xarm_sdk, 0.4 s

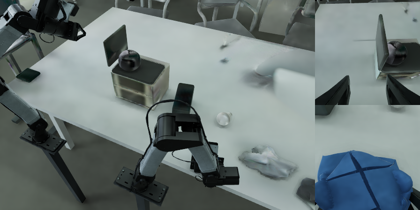R 232 -457 13, 78 25 -57, 30 -96 -1, 85. L 310 170 425, 82 -1 -57, -2 -100 0, 49. Camera -319 -480 906, 61 29 -74, 42 -91 0
right.set_servo_cartesian([231.5, -457.4, 13.0, -179.4, -55.0, 16.8])
right.set_gripper_position(732)
left.set_servo_cartesian([309.6, 170.0, 425.0, 179.8, -55.0, -0.8])
left.set_gripper_position(425)

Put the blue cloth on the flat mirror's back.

right.set_servo_cartesian([230.1, -455.8, 67.4, -178.1, -54.8, 15.6])
right.set_gripper_position(715)
left.set_servo_cartesian([309.6, 170.1, 425.0, 180.0, -55.0, -1.0])
left.set_gripper_position(430)
